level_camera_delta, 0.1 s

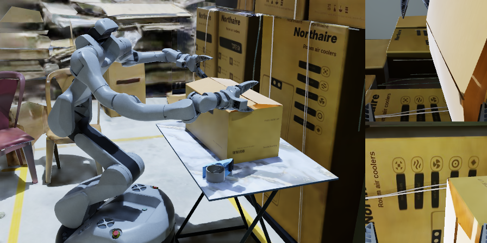R 321 493 1688, 76 11 64, -11 99 -3, 118. L 158 487 2225, 65 9 -76, -6 100 7, 119. Camera 825, 0 34 94, 100 0 0

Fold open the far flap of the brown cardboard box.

R500508499499500502501 L520495479499500499499
